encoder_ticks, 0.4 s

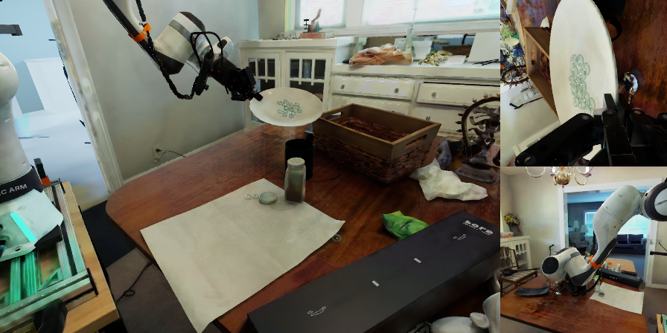R joints 32 21 -23 -116 -68 129 49, 652 -37 191, 37 -74 -56, -1 60 -80, 8. Camera 117 -687 382, 53 71 -46, 78 -62 -6
2416,2289,1790,730,1278,3514,2610,8

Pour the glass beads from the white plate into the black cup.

2394,2249,1778,691,1255,3600,2646,0
